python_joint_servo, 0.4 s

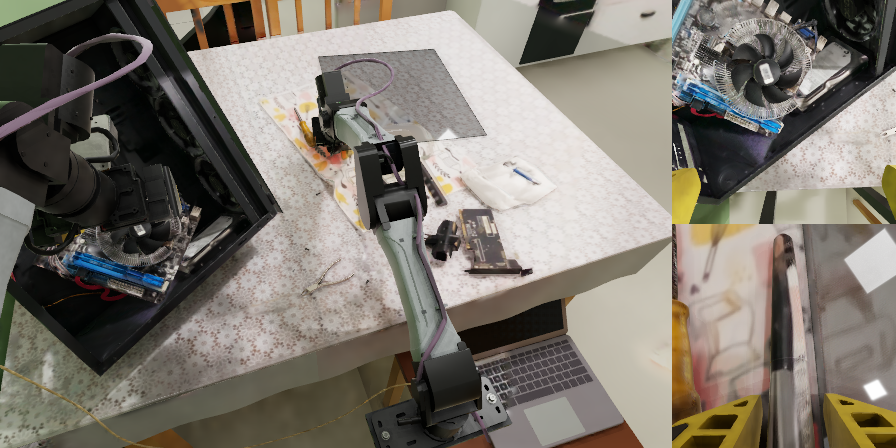R joints -2 159 140 -29 6 5, 675 -246 18, 66 -13 -74, -17 -98 1, 32. L joints -16 77 98 -82 -7 -15, 276 145 315, 49 -2 -87, 0 -100 2, 94. Camera -124 -5 719, 59 -18 -78, -30 -95 -1
right.servo_j([-0.032, 2.773, 2.438, -0.503, 0.104, 0.094])
right.gripper.move(0.032)
left.servo_j([-0.284, 1.341, 1.710, -1.437, -0.120, -0.256])
left.gripper.move(0.094)

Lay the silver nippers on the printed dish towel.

right.servo_j([-0.034, 2.440, 2.126, -0.576, 0.007, -0.152])
right.gripper.move(0.031)
